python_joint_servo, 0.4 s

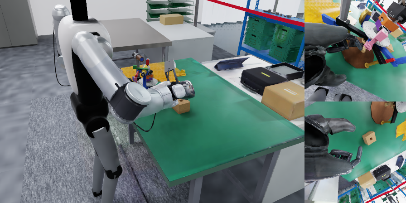R joints -29 -62 51 -101 -26 -4 3, 406 -285 224, 11 74 -66, 99 -9 6, 46, tips 78 127 73, 41 140 146, 26 100 68, 2 107 72, -20 113 68. L joints -1 16 -45 -81 -18 15 -9, 287 61 70, 11 -85 -51, -93 9 -35, 87, tips 65 -101 112, 1 -162 154, -8 -97 68, -29 -99 69, -49 -97 67. Camera -161 -1176 768, 38 77 -51, 90 -44 0
right.servo_j([-0.504, -1.081, 0.881, -1.754, -0.447, -0.064, 0.060])
right.gripper.move(0.046)
right.move_thumb(0.078, 0.127, 0.073)
right.move_index(0.041, 0.140, 0.146)
right.move_middle(0.026, 0.100, 0.068)
right.move_ring(0.002, 0.107, 0.072)
right.move_little(-0.020, 0.113, 0.068)
left.servo_j([-0.025, 0.277, -0.777, -1.412, -0.307, 0.267, -0.152])
left.gripper.move(0.087)
left.move_thumb(0.065, -0.101, 0.112)
left.move_index(0.001, -0.162, 0.154)
left.move_middle(-0.008, -0.097, 0.068)
left.move_ring(-0.029, -0.099, 0.069)
left.move_little(-0.049, -0.097, 0.067)

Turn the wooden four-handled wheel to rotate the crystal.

right.servo_j([-0.506, -1.160, 0.866, -1.745, -0.413, -0.030, -0.043])
right.gripper.move(0.050)
right.move_thumb(0.078, 0.128, 0.073)
right.move_middle(0.026, 0.099, 0.068)
right.move_ring(0.002, 0.107, 0.071)
left.servo_j([-0.033, 0.264, -0.782, -1.397, -0.292, 0.254, -0.170])
left.gripper.move(0.092)
left.move_thumb(0.065, -0.102, 0.112)
left.move_index(0.002, -0.162, 0.154)
